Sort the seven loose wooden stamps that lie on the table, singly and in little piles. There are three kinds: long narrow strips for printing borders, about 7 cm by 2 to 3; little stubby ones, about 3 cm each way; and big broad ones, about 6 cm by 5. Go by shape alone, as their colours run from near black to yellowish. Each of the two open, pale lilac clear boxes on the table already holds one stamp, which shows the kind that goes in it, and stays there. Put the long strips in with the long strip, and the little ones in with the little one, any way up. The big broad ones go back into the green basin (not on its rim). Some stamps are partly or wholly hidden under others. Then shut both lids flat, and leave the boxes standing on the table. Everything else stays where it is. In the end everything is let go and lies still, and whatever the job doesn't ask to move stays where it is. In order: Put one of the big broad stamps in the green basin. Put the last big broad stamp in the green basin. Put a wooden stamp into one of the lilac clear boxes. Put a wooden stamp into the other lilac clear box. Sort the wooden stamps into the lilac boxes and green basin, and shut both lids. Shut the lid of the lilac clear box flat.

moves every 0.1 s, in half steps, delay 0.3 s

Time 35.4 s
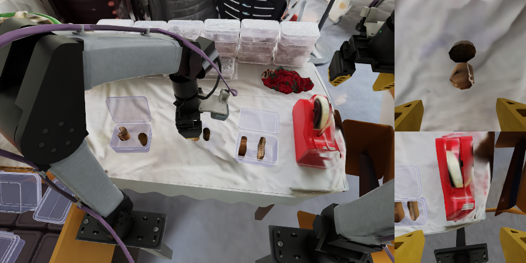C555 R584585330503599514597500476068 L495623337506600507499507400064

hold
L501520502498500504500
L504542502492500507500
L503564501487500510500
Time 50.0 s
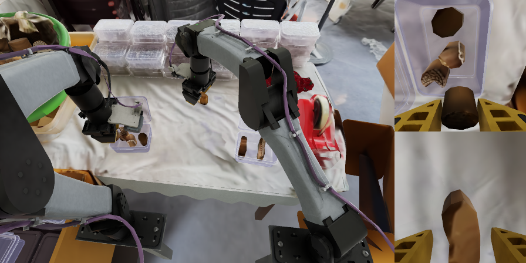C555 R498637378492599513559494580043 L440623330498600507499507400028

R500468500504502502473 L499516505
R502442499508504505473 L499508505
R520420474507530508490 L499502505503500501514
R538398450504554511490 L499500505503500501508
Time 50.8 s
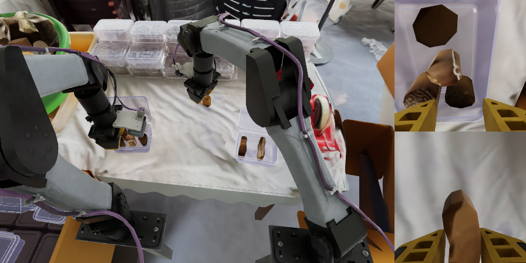C555 R502632371493599511570497571027 L440630330500600498499498400037

R585448400514578512490 L508348516513478502500
R589458400513578511490 L512336532503464498500
R591474399513580511490 L526372555489446493486
R592486401514580512490 L536420565478434490486
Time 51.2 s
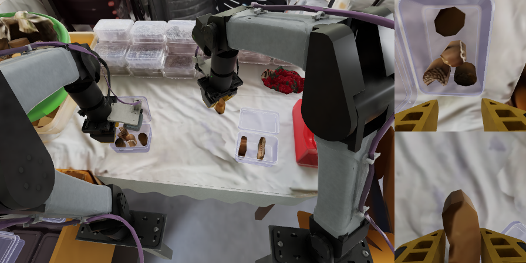C555 R514619351493599515591500541027 L439618331498600509500509400036

R581508412512572512490 L537474562471430490485
R573522426511566510490 L534496557473430493492
R552526455510552508490 L524504540481442495493
R538526470509540504490 L517504529487452498500
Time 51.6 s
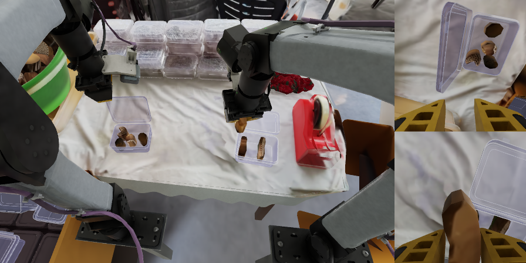C555 R528615332495598520600504506027 L443597345499600510522510403020

R523514491510526501490 L512500512493468500500
R515504502510516501490 L508496505497480499500
R512498509509510499490 L505492501500490500500
R513498506508506498490 L505492501
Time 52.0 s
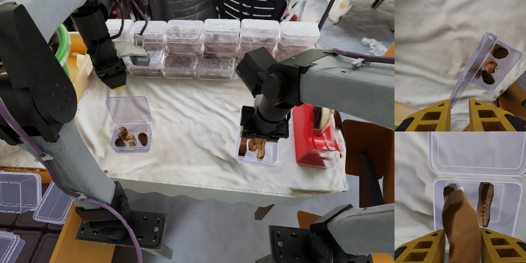C555 R536620322496598522598508482027 L446599352500600499546499411012

R513498502507504496490 L505492504
R514500501505502497490 L505492504
R512500500505502497490 L505492504
R508500502 L504496502
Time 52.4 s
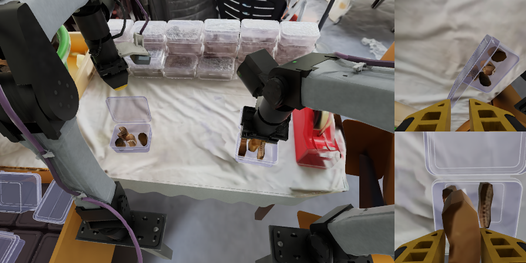C555 R536620322496597524597510478027 L446599352500600498551498414012

hold
hold
hold
hold
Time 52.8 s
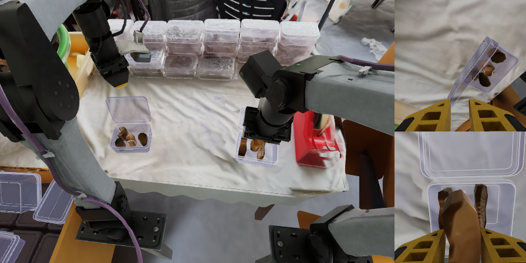C555 R537620323497597526597509477027 L447598353500600499552499415012

hold
R497512495499504498490 L500504512498482501500
R495522491498508497490 L501506521497462502500
R496520493498508497490 L500514531494438501500
R495514496498506497490 L498520532492422502500
R497508502 L498530527490412503500
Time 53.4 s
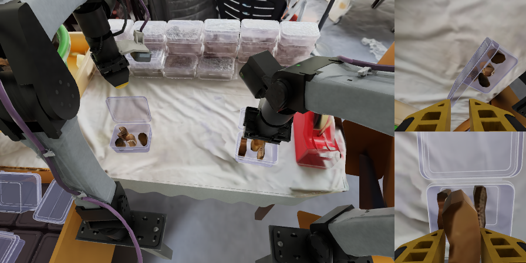C555 R538620323498596526597508476027 L447598353500600498555498417012

R497508502 L499536522491408505500
R497508499 L499548505494408506500
R497508499 L498558497497410507500
R496520498493500497490 L497554460499420505500
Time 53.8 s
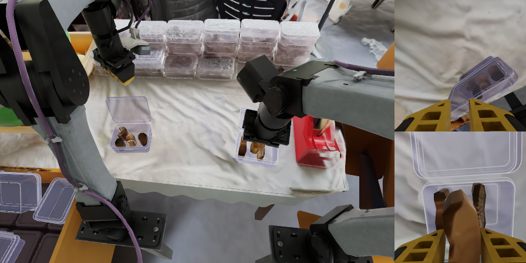C555 R538622322500596527596508474027 L447602359501600494580496441012

R499530498491500496490 L496544430503430505500
R499540498488500496490 L495514405512448504500
R499546498487500494490 L494488396522462506500
R499540498488500496490 L493500399525476504500
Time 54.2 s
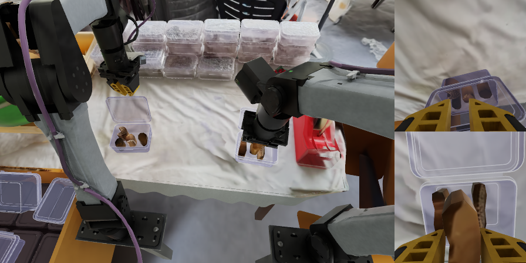C555 R538623322501597525596506473027 L448613354501599487597496478012

R499532498491500496490 L492526400523484503500
R501516497 L492562423517490501500
R501508497 L491582450515494502500
R501506495498500501514 L492572486515496502500
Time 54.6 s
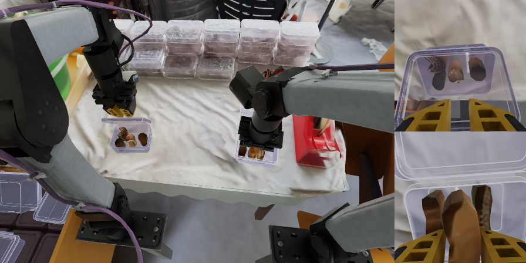C555 R537630322504598519596501473027 L449614335501600492600498495012

R501506495496500500508 L492554507515498502500
R503486493502500503507 L492524521517498501500
R501464495509500507500 L491512517513498502500
R516432495511500507500 L499480510509498499500
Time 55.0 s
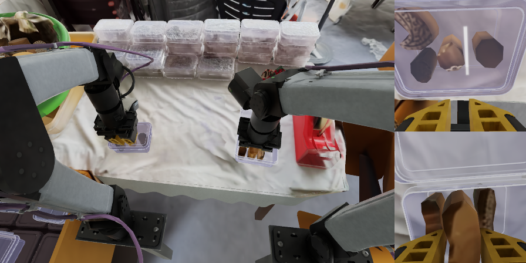C555 R537631322505598518596501473032 L449626323501600493600499497012

R528404497514498508500 L505454504503498498500
R567384502505498504500 L533424513500502484512
R597372510496496500500 L562402521499504470512
R619374513487492498526 L592416522493508457519
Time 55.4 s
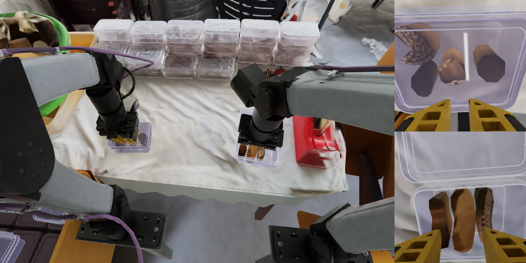C555 R538626323502597523596505473035 L448627326502600497600498498012

R626386500482486497526 L610440513485510451513
R627400490477480497535 L621464507479512445520
R623414487473478498522 L624472512481512441514
R602428488472476500522 L629472521487510440520
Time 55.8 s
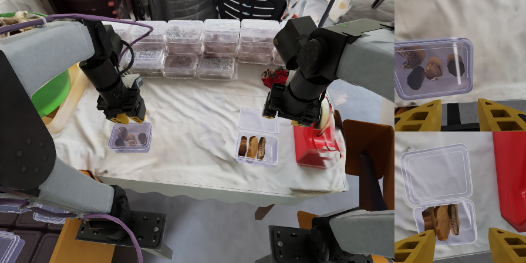C555 R554606329503596527594506466054 L457613333515599500599485494032

R583438488476476503511 L633472528489508439513
R554454482480476505506 L639474534493508441518
R535464481484480505500 L642476543496506442512
R511480479487484505500 L648482549498504445515
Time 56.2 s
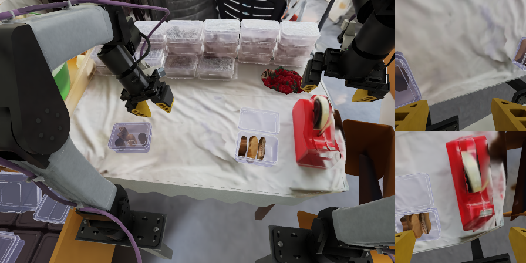C555 R577591332507598521594501466089 L476609337540591489591459490058

R497490483492488507500 L654484555499502447509
R492496486495490508500 L659494559500500453511
R490496492497494507500 L661502563502500457507
R490496494497494507500 L644520561505498465507
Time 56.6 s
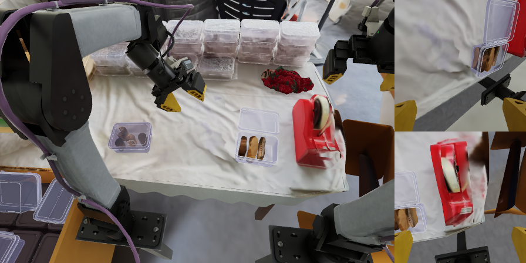C555 R585585332507599515596498472092 L497608342560578482577437488078

R492496495499496505500 L628536559505498469500
R493496497499496505500 L592546550505496476500
R495496499 L568550543507496480500
R497496499 L541540534509496483500
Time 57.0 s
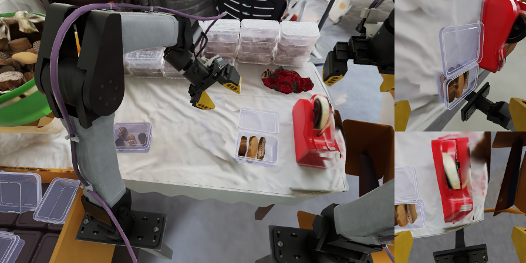C555 R584586331505599514597498475092 L521613348572566478566425489089

L527534526508498486500
L515534514506498490500
L510536506504500491500
L506528499503502493500
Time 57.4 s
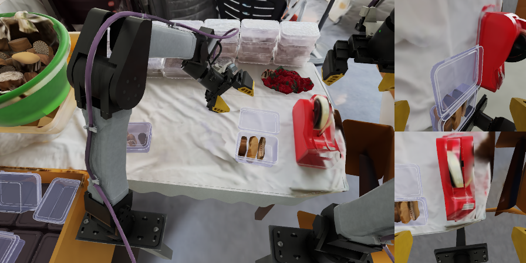C555 R583585331503599514597500476092 L530621354576562480561421489090

L504518500503502493500
L504508500503502493500
L503506498501502495500
L502508496
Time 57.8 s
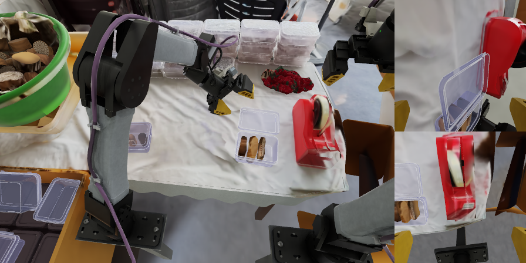C555 R583585330503599513597500476092 L532625355577561481560421489090

L502508496
L502508496
L501506497
hold
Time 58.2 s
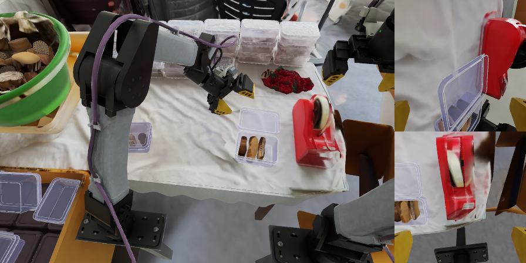C555 R583585330503599513597500476092 L532625355578560482559420488090

hold
hold
hold
hold
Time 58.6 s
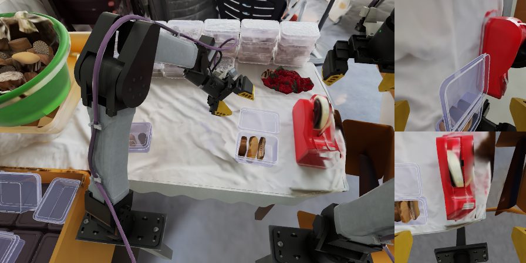C555 R583585330503599513597500476092 L532626355579559481558419488090

L514500496
L528500493
L541502490
L546502491
L540504497
L534502503501494502500
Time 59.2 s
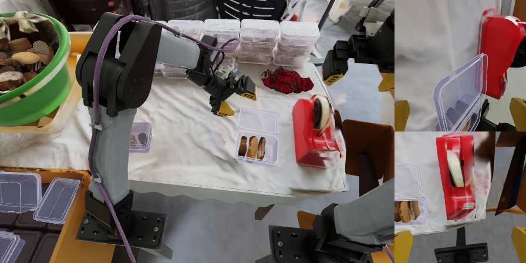C555 R583585330503599513597500476092 L535626354579558480557419487090

L521502511504492502500
L511500514504492502500
L502482515504494502500
L498466513503494505500
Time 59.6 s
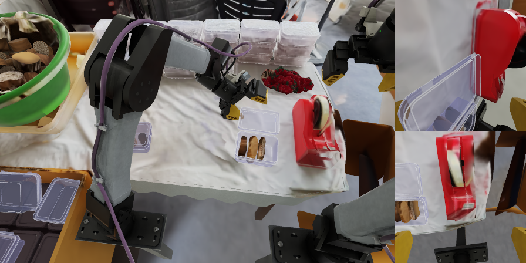C555 R583585330503599513597500476092 L541627350579557478556418487090

L497440502503496505500
L495416496504496502500
L492400479507496500500
L491386466509496499500
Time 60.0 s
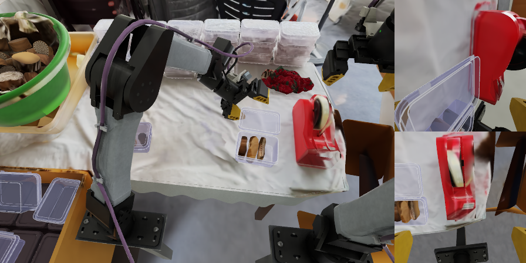C555 R583585330503599513597500476092 L542626350579558478557418489090

L487396447511496498500
L481420432505496501500
L477450426504494507500
L480464431505494509500
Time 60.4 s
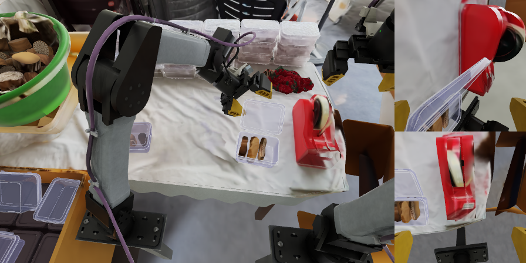C555 R583585330503599513597500476092 L541616347579558478557418488090

L483474436508494514500
L488478444510492517500
L492490451512492521500
L492504456513492525500
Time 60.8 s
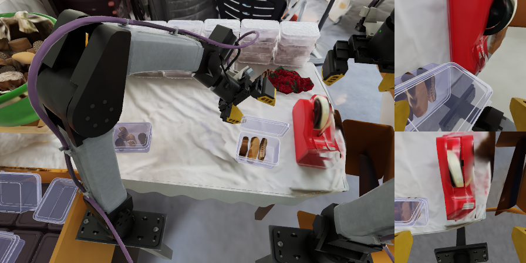C555 R583585330503599513597500476092 L539611333577560477559420488090

L492518463514490527500
L493526469515490529500
L494534478514490527500
L496538489516490523500
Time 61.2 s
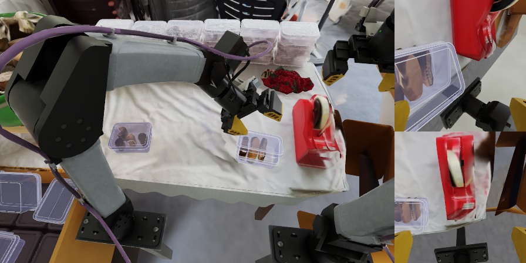C555 R583585330503599513597500476092 L539612322571567477565426485090

L494534501514488515500
L496532512511488510500
L498516520510490506500
L502504522510492501500
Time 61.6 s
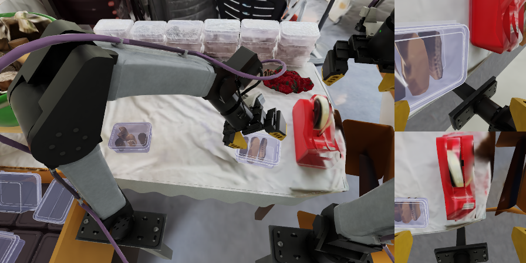C555 R583585330503599513597500476092 L539619315561576479574435482090

L499504517508492502500
L497504514507494503500
L497506514506494506500
L494506513506494506500
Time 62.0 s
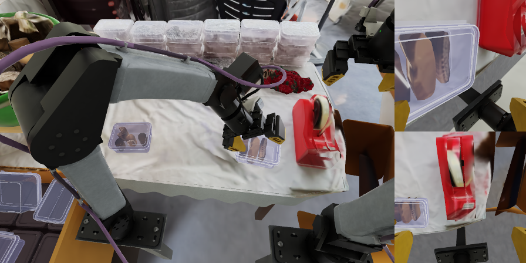C555 R583585330503599513597500476092 L539621316561577482575437482090

L496504512505494504500
L494504510505496504500
L495504508505496504500
L494504506
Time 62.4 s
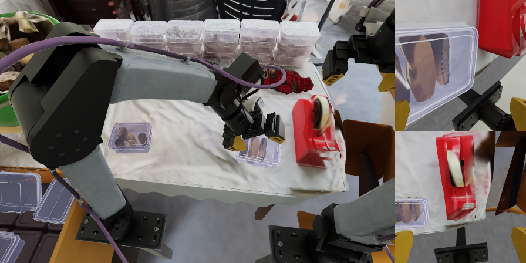C555 R583585330503599513597500476092 L539621316561577482575437483090

L494504506
L496502505
L495502503
L497502502
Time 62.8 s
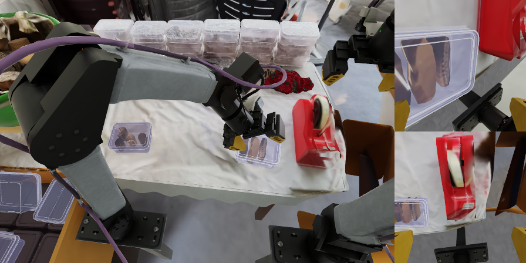C555 R583585330503599513597500476092 L539621316561578484576437483090

L497502502
L496502500
L496502500
hold
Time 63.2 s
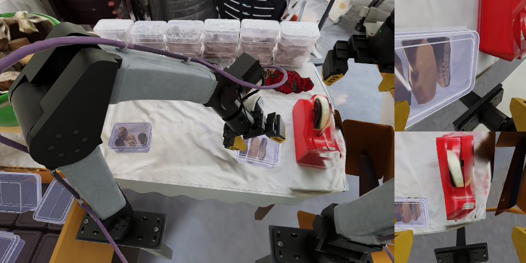C555 R583585330503599513597500476092 L539621317560578485576438482090

hold
hold
L496502498
L496502498
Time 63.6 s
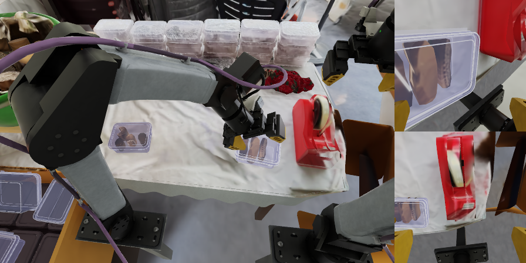C555 R583585330503599513597500476092 L539621317560579485577438482090

L486478499
L473454502498500504500
L442422509503500512500
L425390515505500516500
L414370519510502517500
L404372515511504519500
L391396509509504527500
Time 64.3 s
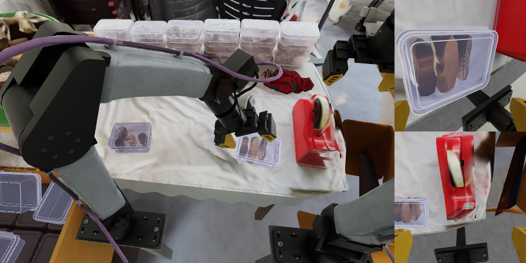C555 R583585330503599513597500476092 L532620319552584487583446485090

L384414504508504533500
L381424503509502534500
L382424505512502535500
L381424508513502534500
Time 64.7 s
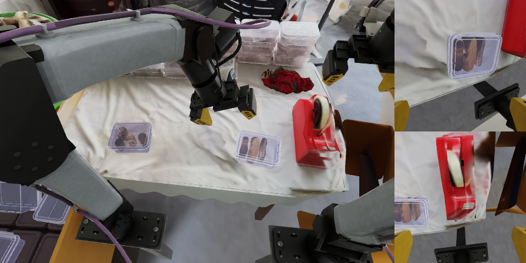C555 R583585330503599513597500476092 L516604325540592496590460483090

L383426511513502534500
L398436509513502530500
L415444506513502525500
L453456500509504511500
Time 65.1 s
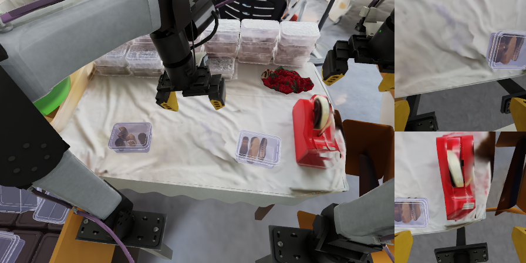C555 R583585330503599513597500476092 L496595328519598501597482484090

L483464499507504500500
L505470497507504491500
L515472498507502489500
L518472499506502487500
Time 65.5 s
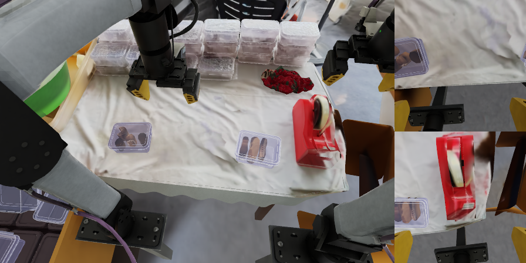C555 R583585330503599513597500476092 L482591330502600505599499483090

L518472499506502487500
L518474499506500487500
L515484498503500489500
L511494498500500493500
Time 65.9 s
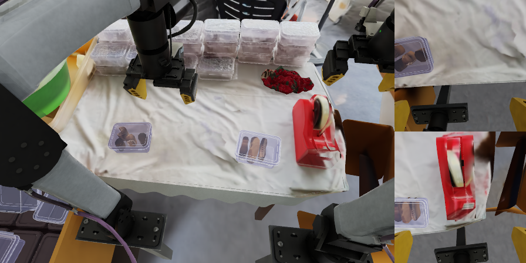C555 R583585330503599513597500476092 L481590330500600506598501482090

L506500499
L504502500
hold
hold
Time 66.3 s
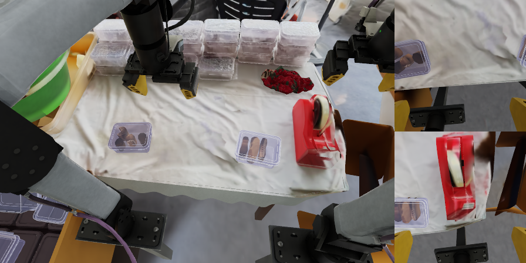C555 R583585330503599513597500476092 L482587330505600508598497482090

hold
hold
hold
hold
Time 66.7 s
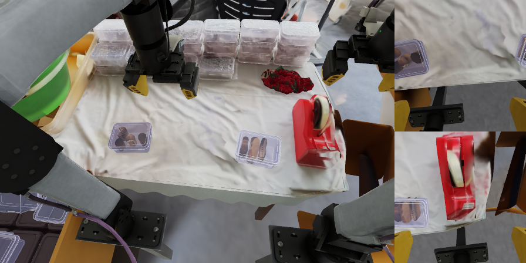C555 R583585330503599513597500476092 L483587330505600508598496482090

hold
hold
hold
hold
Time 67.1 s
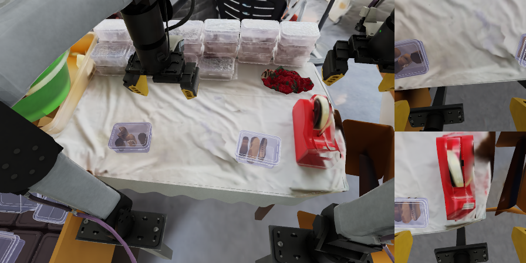C555 R583585330503599513597500476092 L483587330505600508598496482090

hold
hold
hold
hold
